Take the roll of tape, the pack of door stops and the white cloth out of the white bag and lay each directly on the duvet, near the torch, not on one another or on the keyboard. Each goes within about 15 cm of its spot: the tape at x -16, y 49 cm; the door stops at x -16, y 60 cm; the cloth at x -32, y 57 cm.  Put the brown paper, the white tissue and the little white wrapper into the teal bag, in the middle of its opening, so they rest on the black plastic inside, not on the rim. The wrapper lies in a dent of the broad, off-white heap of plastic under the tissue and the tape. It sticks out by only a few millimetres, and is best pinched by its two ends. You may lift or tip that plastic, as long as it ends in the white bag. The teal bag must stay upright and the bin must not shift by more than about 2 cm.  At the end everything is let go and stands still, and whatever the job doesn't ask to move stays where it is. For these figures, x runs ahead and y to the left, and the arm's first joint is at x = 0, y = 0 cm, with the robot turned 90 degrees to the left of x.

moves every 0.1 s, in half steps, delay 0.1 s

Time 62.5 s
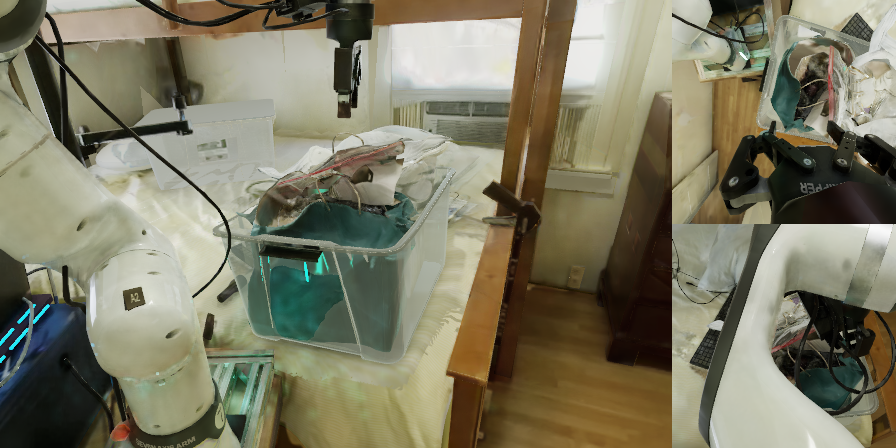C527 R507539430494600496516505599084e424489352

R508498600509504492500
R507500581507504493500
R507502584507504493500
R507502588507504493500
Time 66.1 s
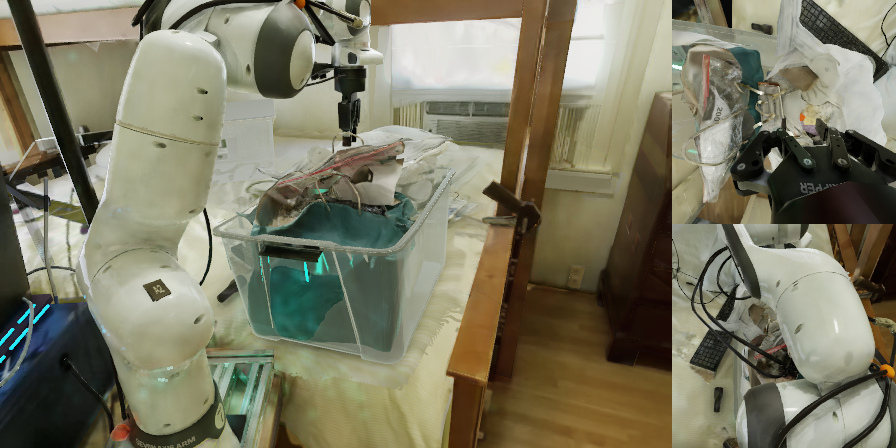C527 R509571498495599488523512596052e470505394

R512492500
R512494500
R509494499
R504498499
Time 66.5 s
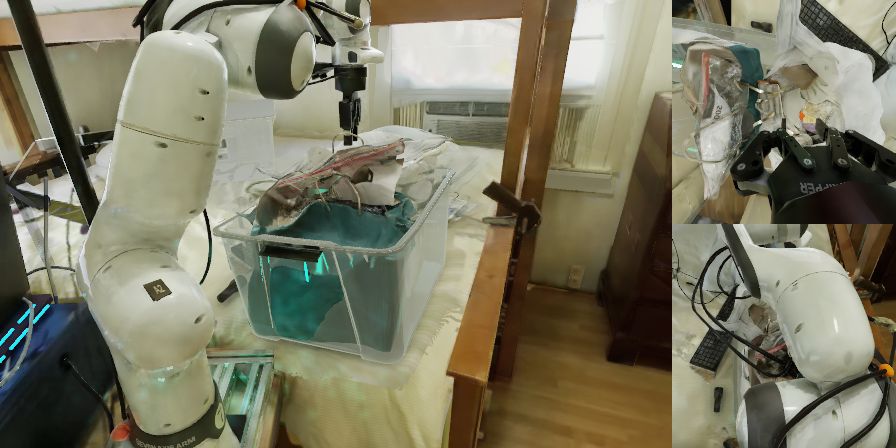C527 R509570499497599488523512596052e470505394

hold
hold
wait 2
R499530498489502502500
R496556498480504506500
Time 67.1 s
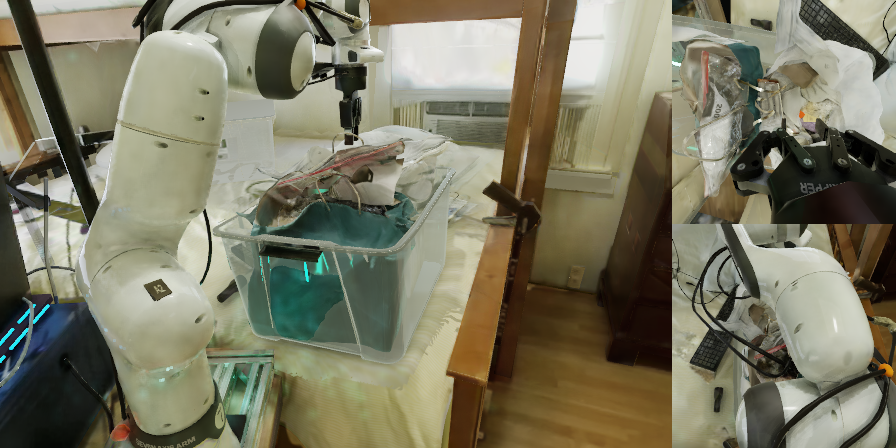C527 R510570498498599487523513596052e470506395

R496566501477504505500
R497570507480506506500
R497562507484506505500
R498548504489506505500
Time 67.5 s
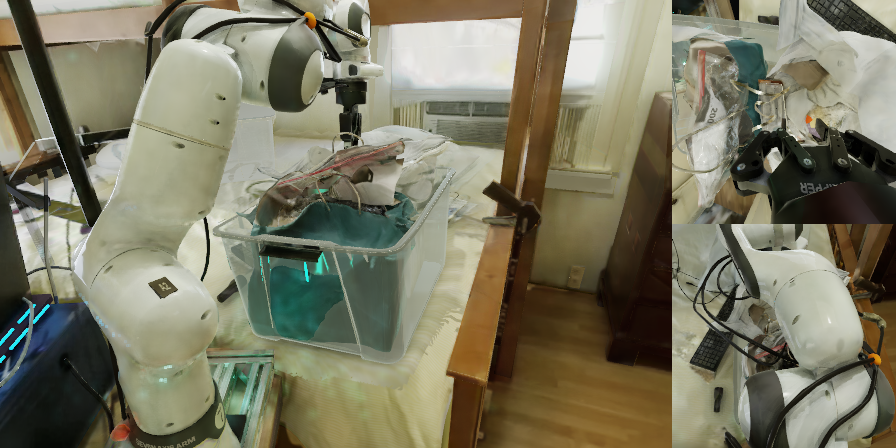C527 R509580497495597476524524594052e472510400

R499536503491504504500
R500526500495504503500
R499518498
R498516497
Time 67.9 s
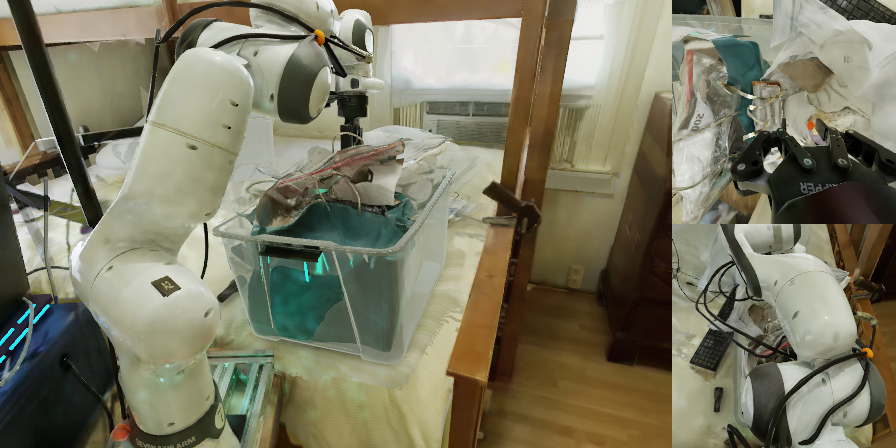C527 R509586497493596471524529592052e474515404

R498514497
R497516495
R496520493
R497518495
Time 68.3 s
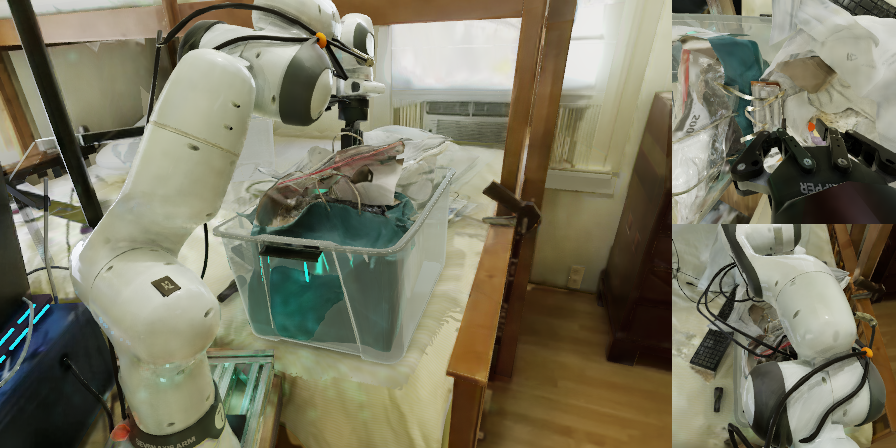C527 R509588496492595470524531592052e475515404

R498514497
R499508498
R500506500
R500504500
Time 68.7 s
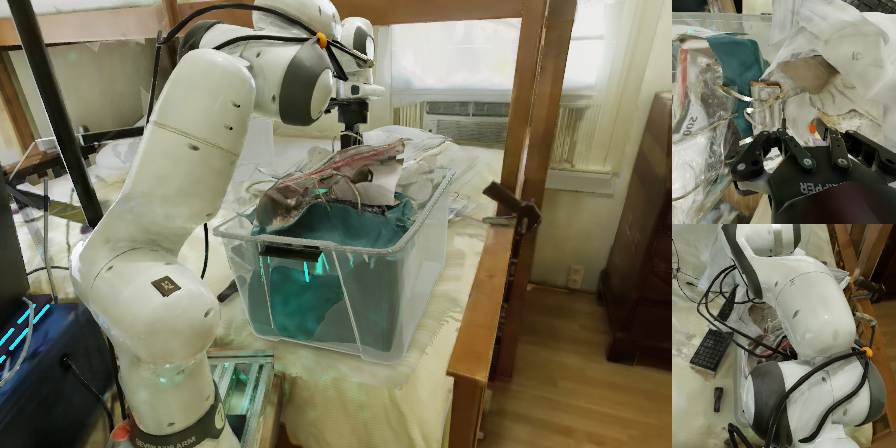C527 R508589496492595470524531592052e475515404

R500504500
R499504498
R498500494
R496496493
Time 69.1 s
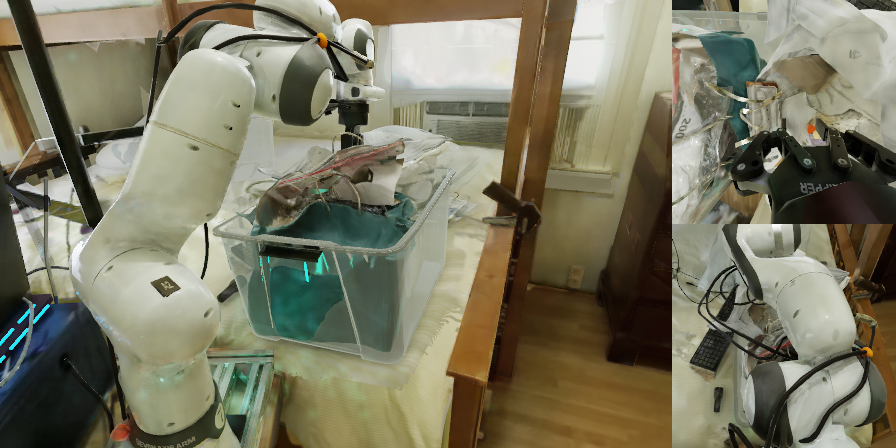C527 R509591497493595471525530592052e475515404

R494494494
R493494497
R493496500
R494500502
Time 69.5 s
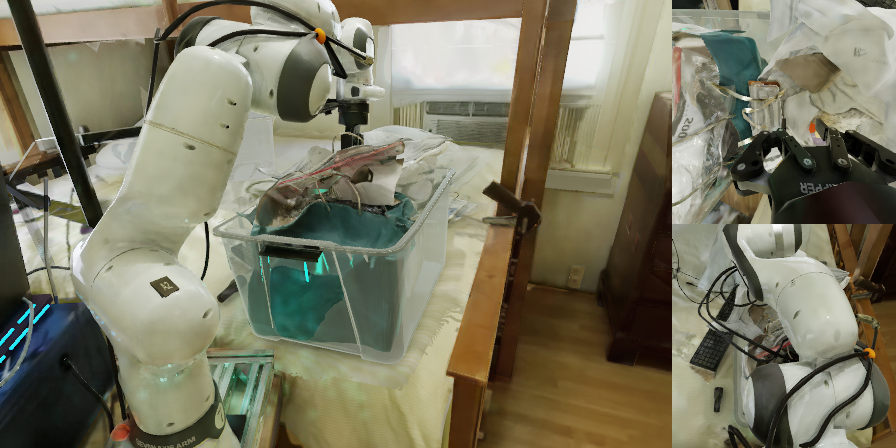C527 R509590496493596471526529592052e475514403

R497502502
R499502503
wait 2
R501500504
R501502504
R501502504500500500460
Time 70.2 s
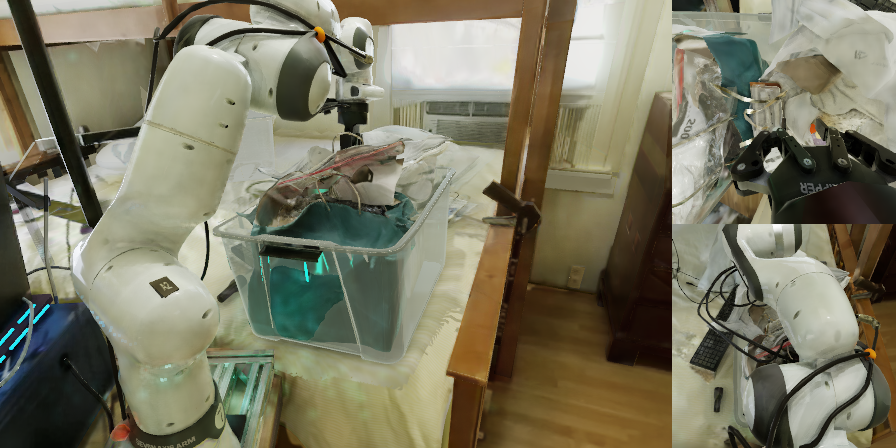C527 R508590496493596472525529592052e474513402

R501502504500500500460
R501502504500500500460
R501502504500500500461
R502502503500500500469
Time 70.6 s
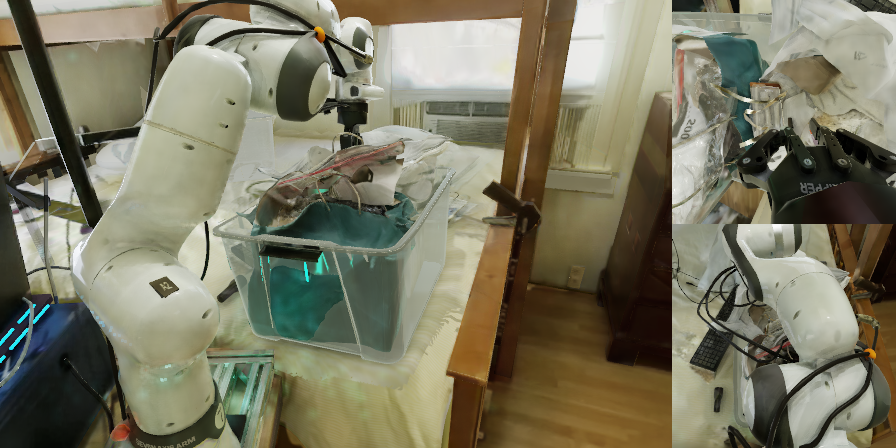C527 R508590496493596472525529592031e474513402

R502502503500500500469
R502502503500500500469
hold
hold
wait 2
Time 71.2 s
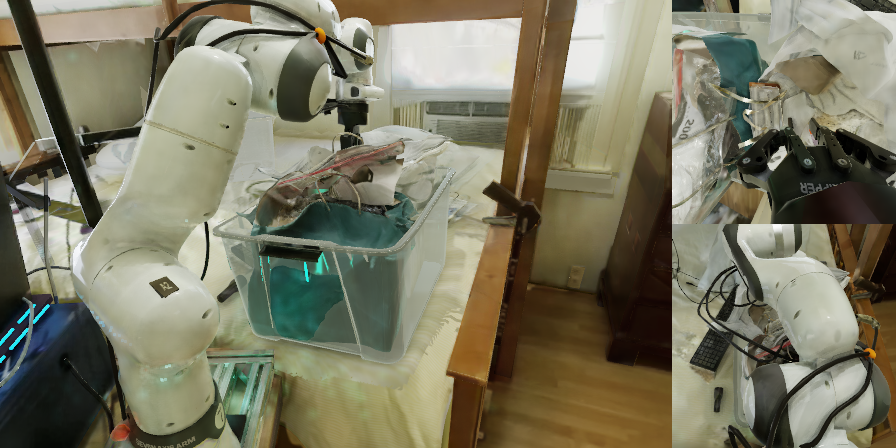C527 R508590496492596472525529592031e475514402

hold
hold
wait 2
R502470506
R503442515
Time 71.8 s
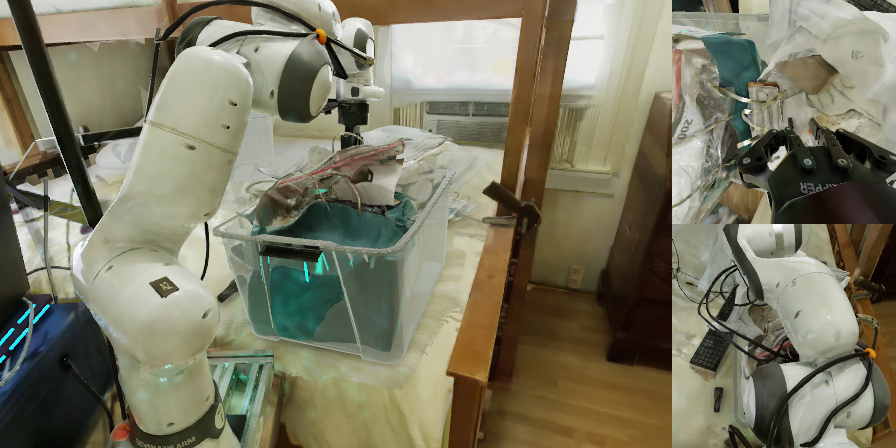C527 R509590496492596472525529592031e475514403

R488416508501490497490
R475402497503482498490
R449402473505466497490
R431402449507456496490
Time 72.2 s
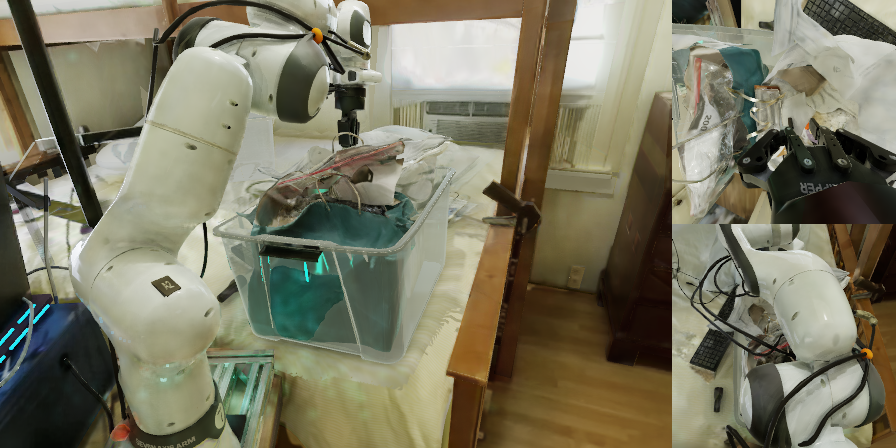C527 R506580499493597475523526594031e473513403

R427414424506452494490
R431428404506452494490
R447452403507460496490
R459470393507458496490
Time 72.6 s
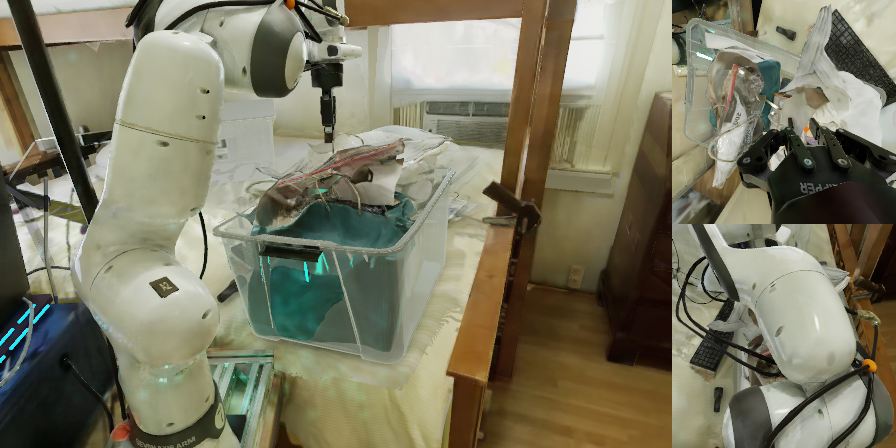C527 R496566495499598478503522598031e465504395

R465484387507454496490
R470496377507450496490
R474500369507448493490
R484504387507460493490
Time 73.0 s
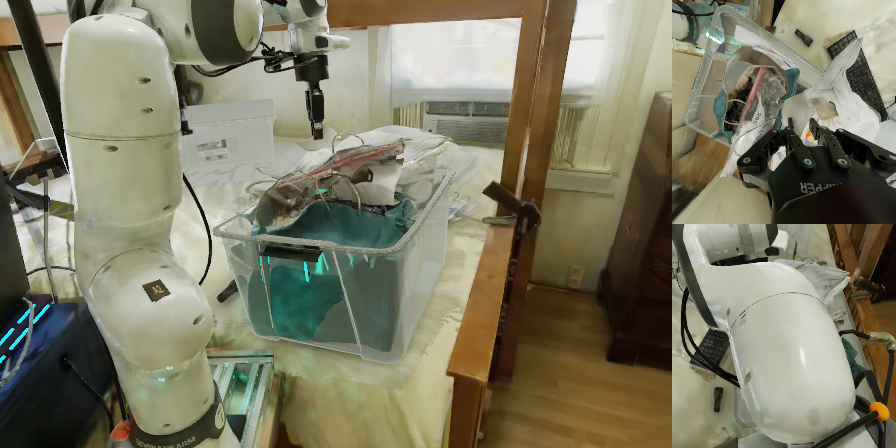C527 R489562485503598483481517597031e454494381

R487508382507462493490
R488508379507462493490
R493510395508466495490
R492508388508464495490
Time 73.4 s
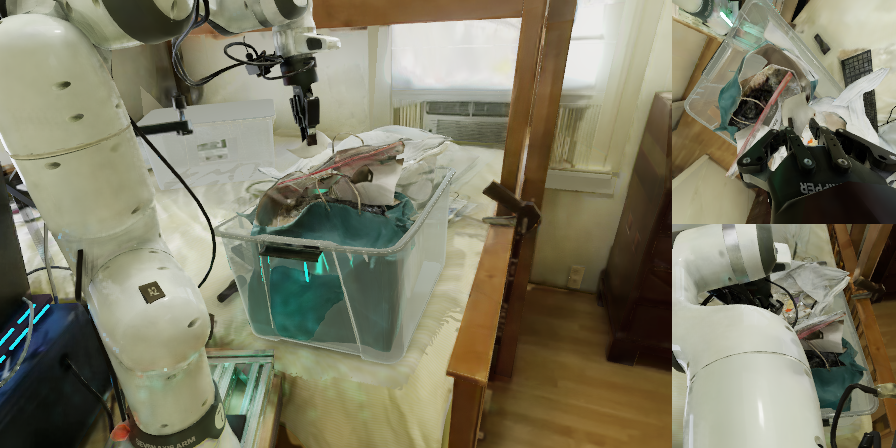C527 R486562473508599487462515591031e440489369

R490506385510460493490
R491506398509466496490
R486510394511462495490
R482514392514456496490
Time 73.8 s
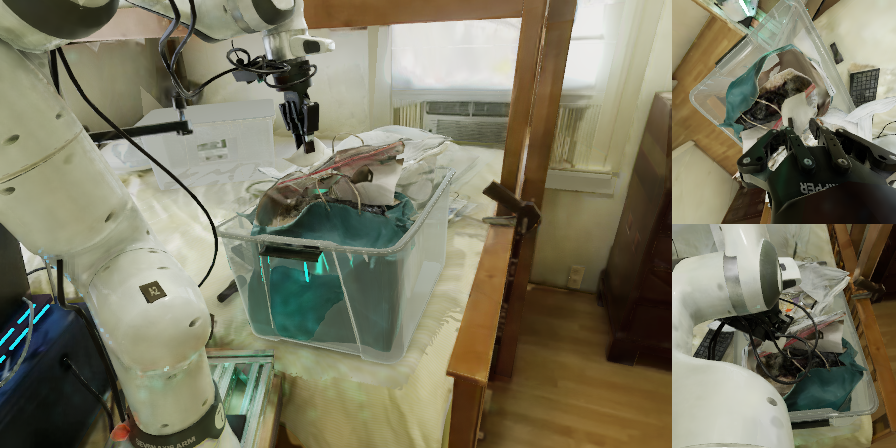C527 R485562461511599491448514584030e428489357

R483542401513454494490
R486566409515454493490
R488570427512462492490
R497582444510466493490
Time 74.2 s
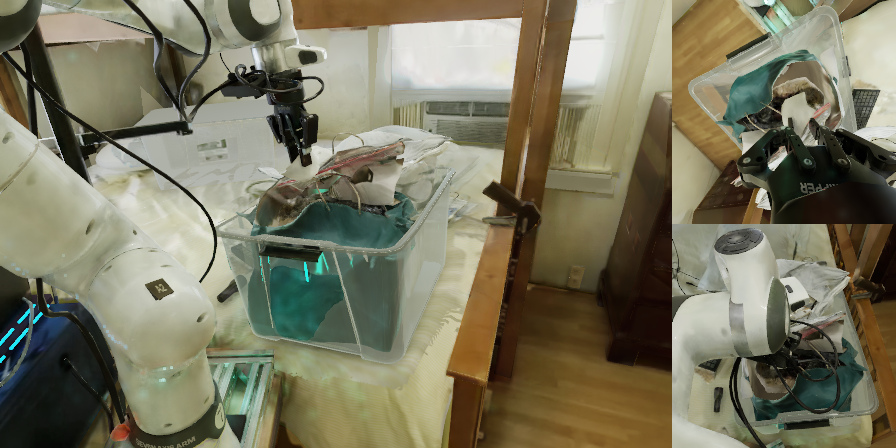C527 R483567450514599498432511572030e418491346

R505584461510468493490
R509584470509470496490
R506562477508478497490
R517546479506482498490
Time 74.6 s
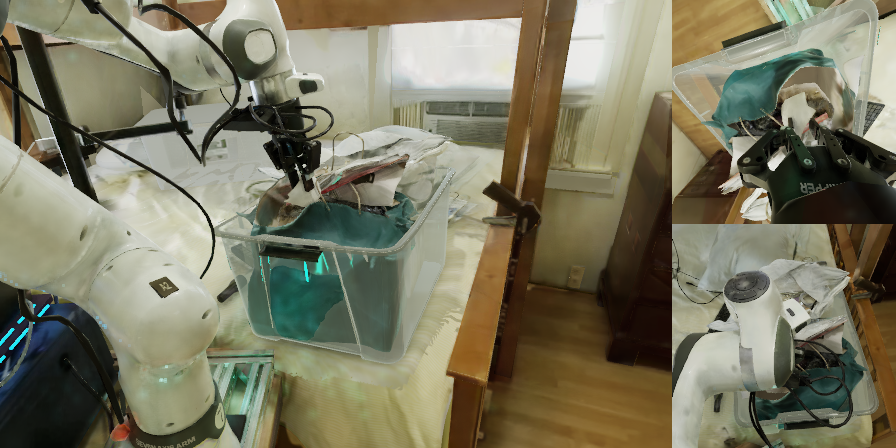C527 R483578447517598503423512562030e415493341

R526530481506484498490
R531524482506484498490
R527520483506486498490
R525520484506488498490
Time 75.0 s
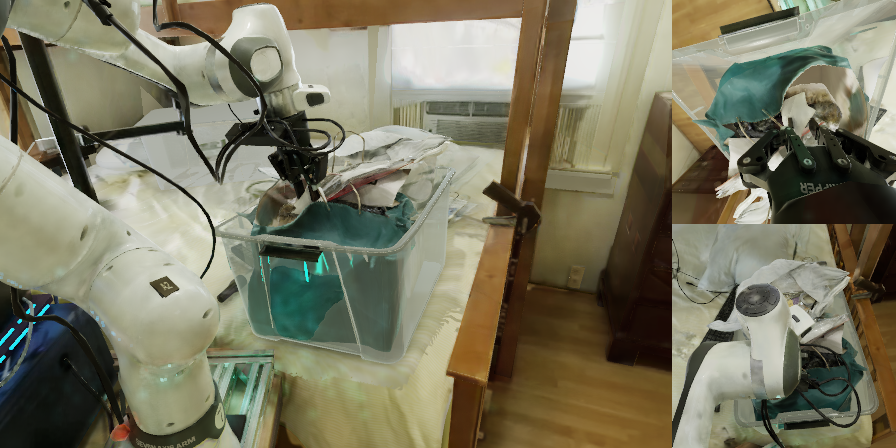C527 R486582446518598506419511557030e416493340

R523520485503490498490
R523520485503490498490
R525520486503490498490
R527520487503490498490
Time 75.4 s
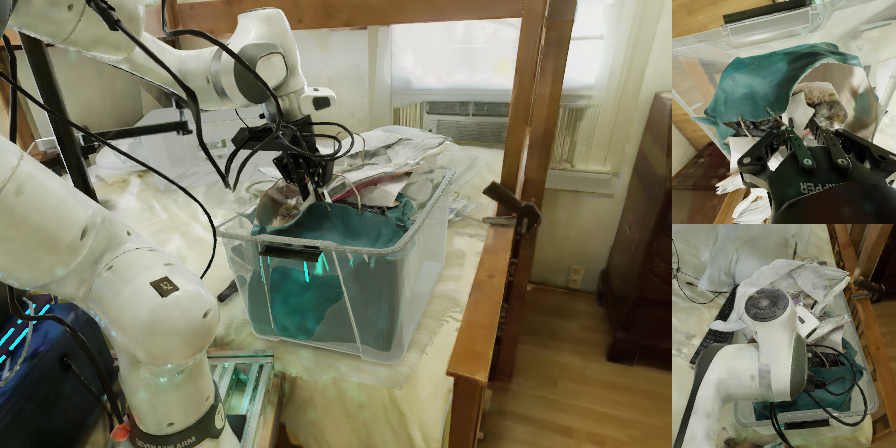C527 R488583446518598508417511555029e416493340

R527520487501490497490
R525518486501490497490
R520514487501492497490
R517512486501494497490
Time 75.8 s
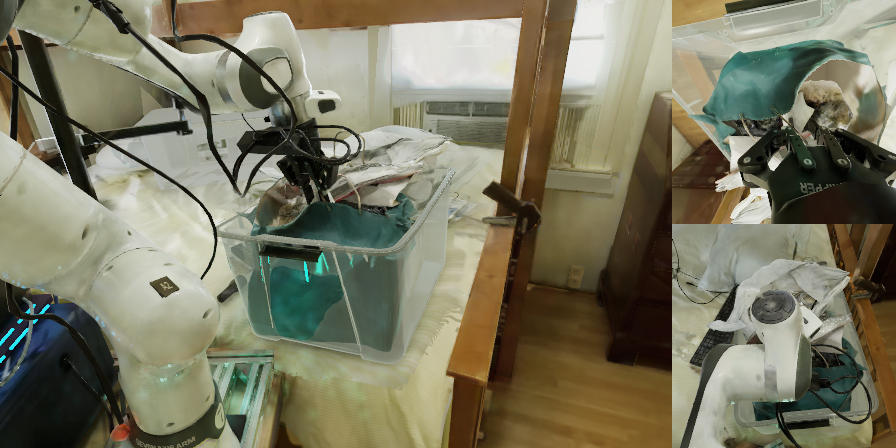C527 R490585446518598509416510553029e417492341

R515510486501494497490
R515510486501494497490
R515510486501494497490
R512508485
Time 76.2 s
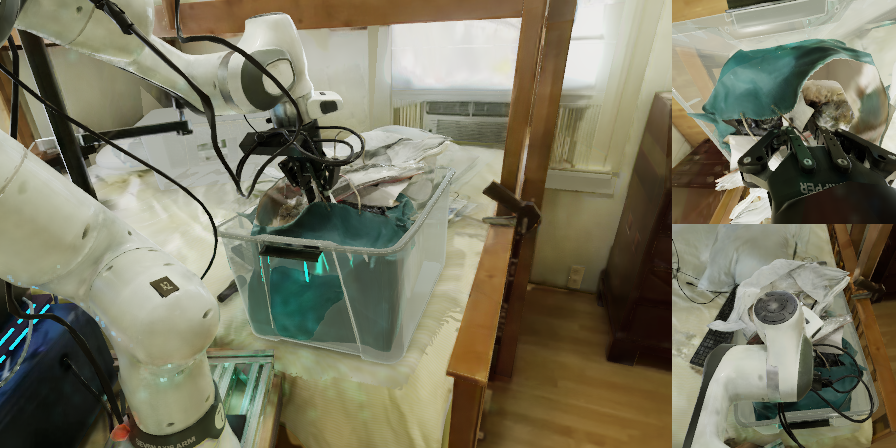C527 R491585445518598509415510552028e418492341

R507506488
R502502492
R498500494
R497498495
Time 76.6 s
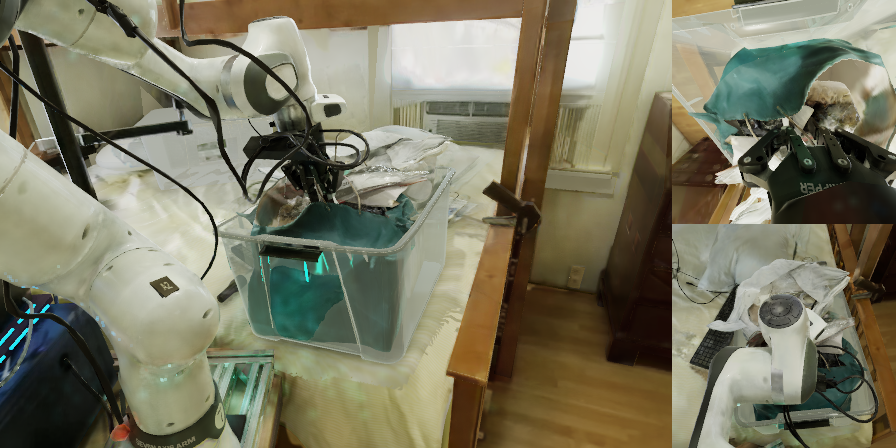C527 R493586444518598510414511551028e418492341

R498498497
hold
hold
hold
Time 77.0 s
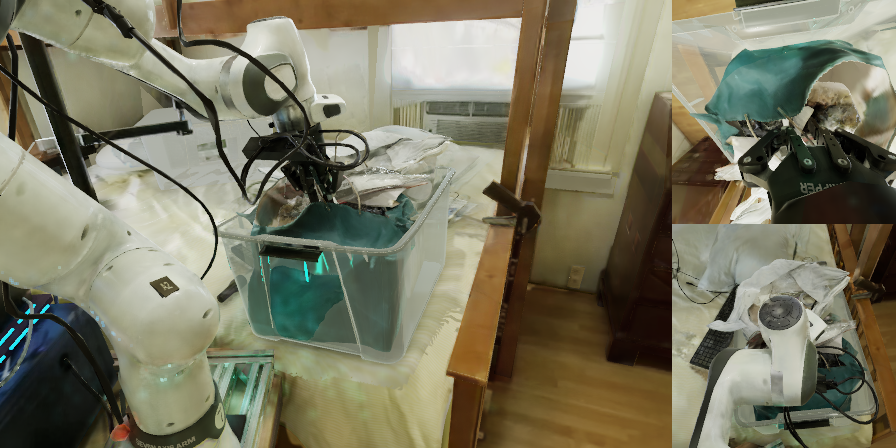C527 R493586444519598510414511551028e417492340

hold
hold
R498498501500500500519
R498498501500500500519
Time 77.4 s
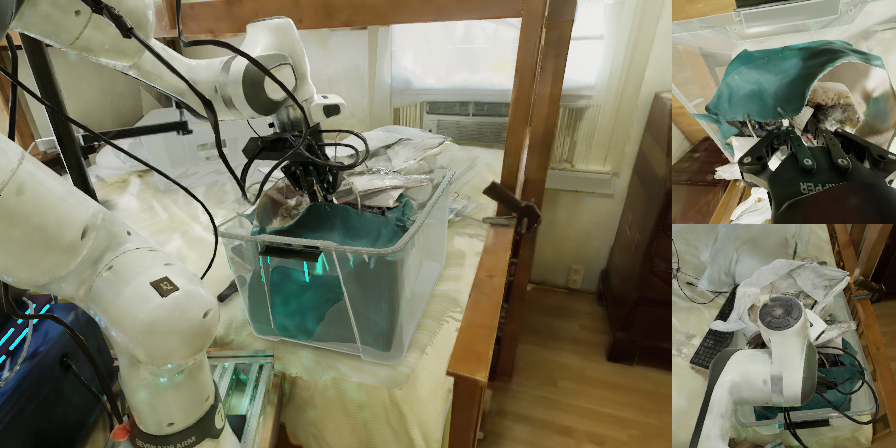C527 R493586444519598510415511551028e417492340

R498498501500500500519
R498500501500500500512
hold
hold
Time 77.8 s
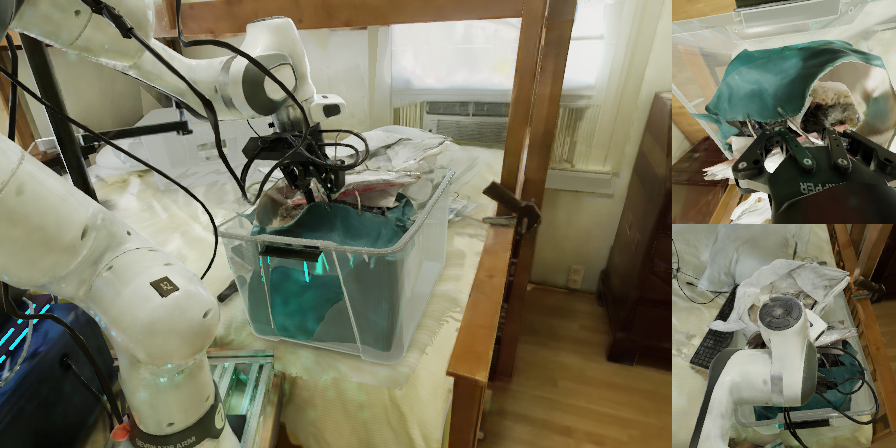C527 R493586444519598510415511551047e417492340

hold
hold
hold
hold
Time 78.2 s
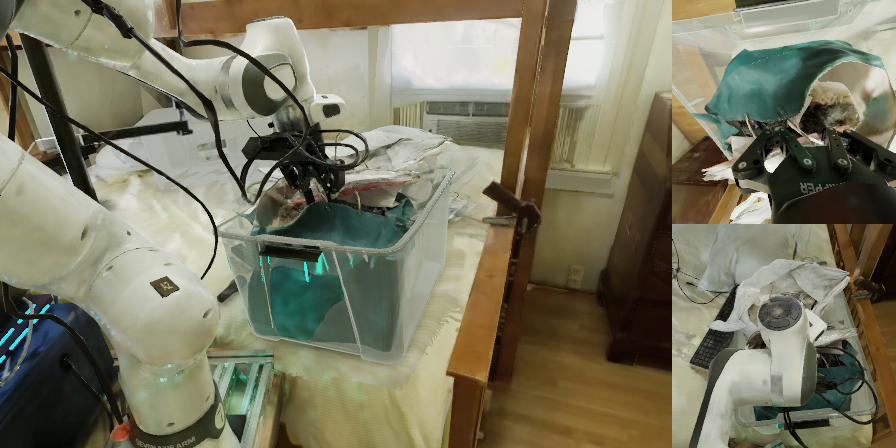C527 R492586444519598510414511550047e417492340

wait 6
R478456500
R458414501
R444384517500512512508
R439370535501524521508
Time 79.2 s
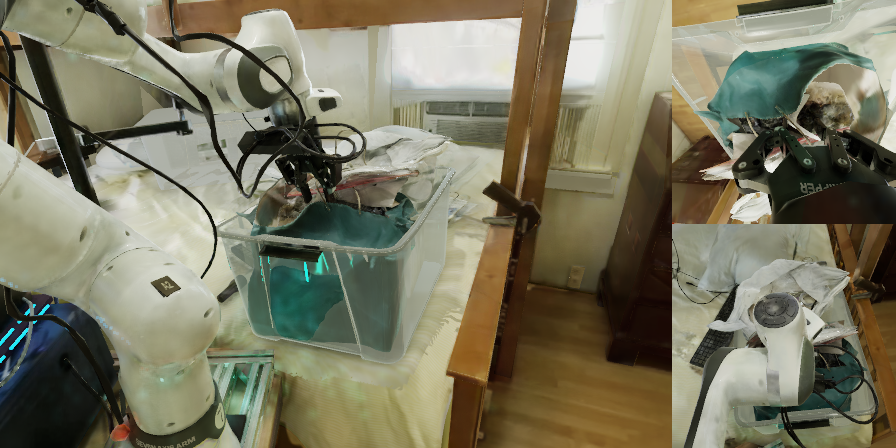C527 R490581444519598510414512550048e416493338

R449392562502526525505
R464422581502524525500
R476452587499520524500
R489482600497514521500
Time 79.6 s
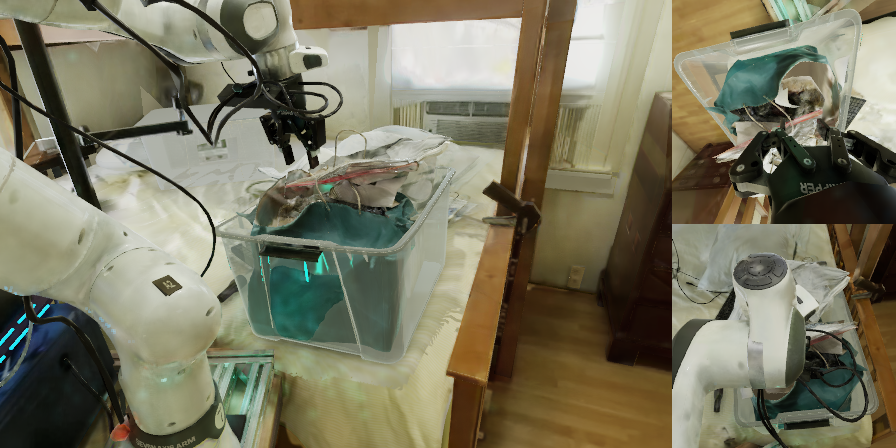C527 R483564450513598511419504559055e416493338

R499498608496510517500
R506506615496506512500
R509506594497504509500
R517510596497504507515
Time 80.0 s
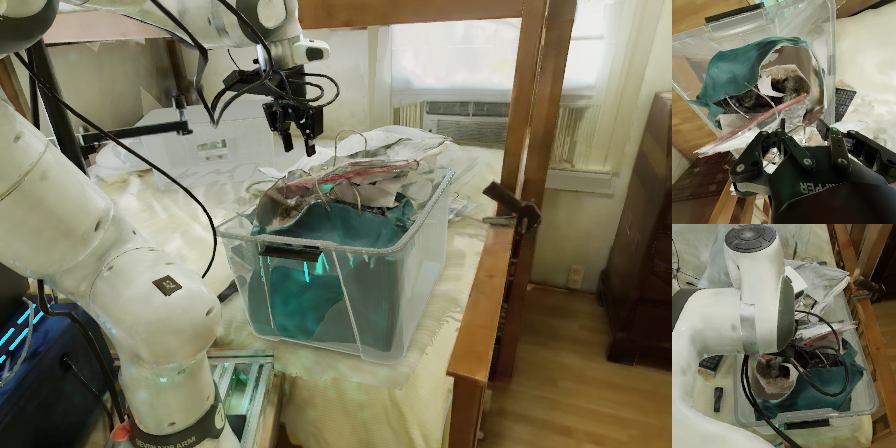C527 R482563462508599511421500562055e424490347

R525512598496504505515
R532514608497506502512
R528514591498504504500
R534522592493508504500
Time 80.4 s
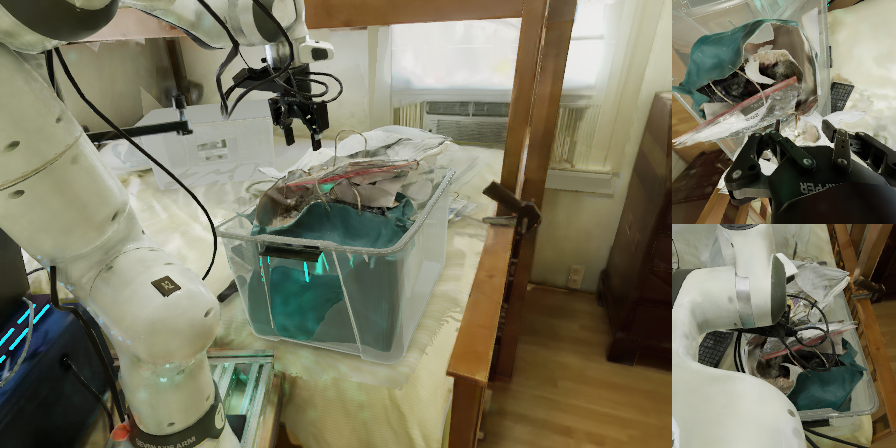C527 R483564473507599509422500562070e432489357

R539530594491512504500
R543532596486514504500
R536530584487512506500
R535530575488512508500
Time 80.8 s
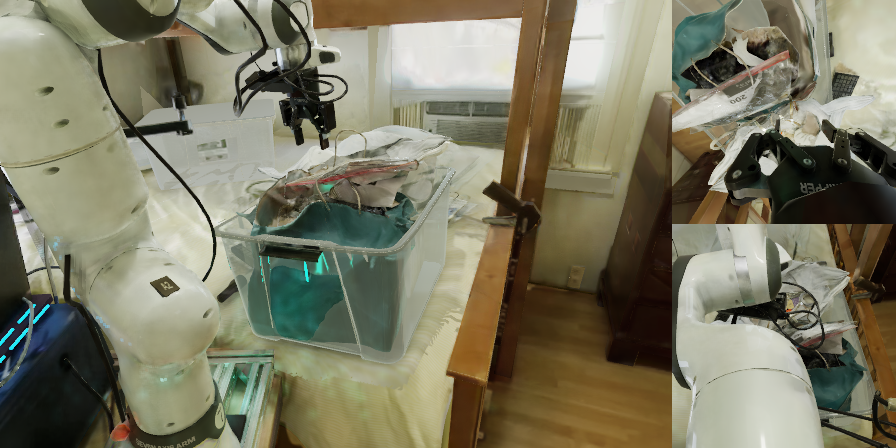C527 R488568484509599505424503565070e441489367

R533526565488512508500
R529522555490510507500
R524520549490508507500
R520518542493508507500
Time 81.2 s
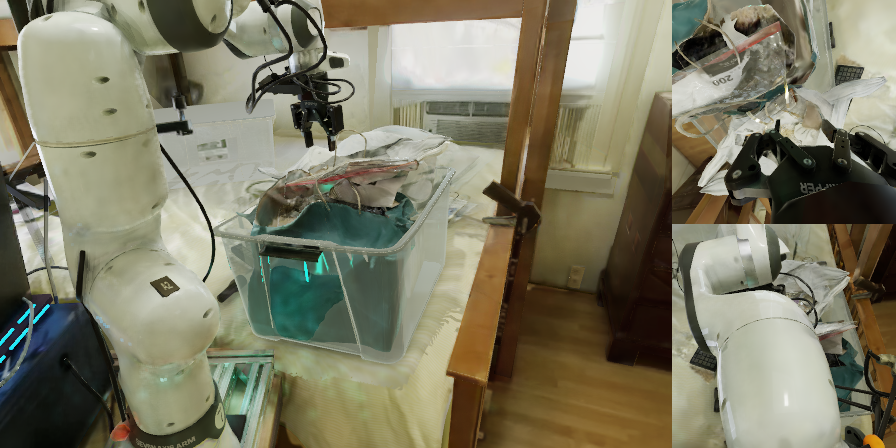C527 R492572492508600501427505568070e450492377

R516516535493508507500
R511514531494506506500
R509512528493506504500
R507512526493506504500
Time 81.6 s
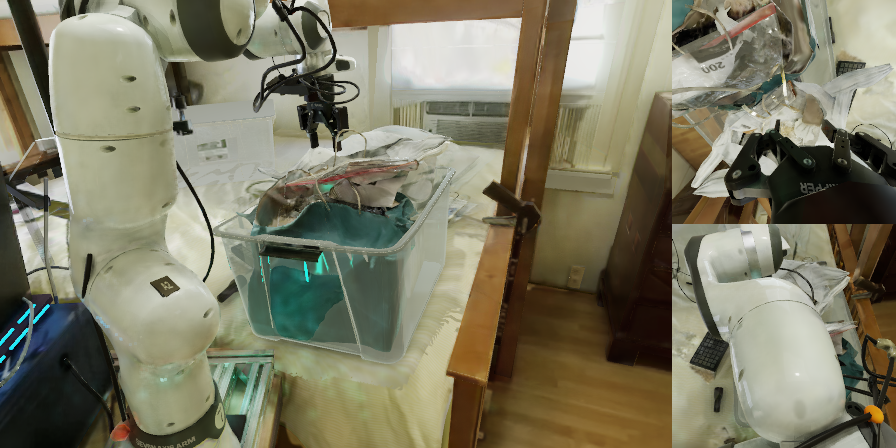C527 R494574495507600499428506569070e454494382

R507512526493506504500
R507512522493506504500
R505510518496504505500
R504508514496504505500
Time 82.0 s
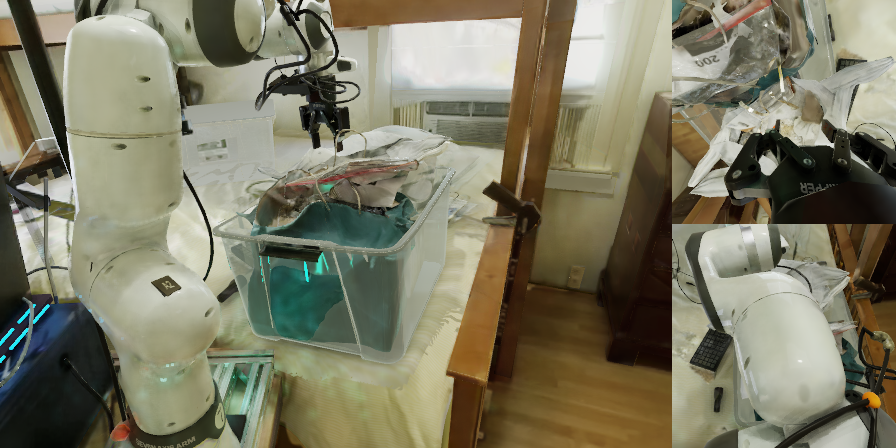C527 R495574498507600497429507570070e457496385

R502506511496504505500
R503506508495504503500
R500506507
R500506507
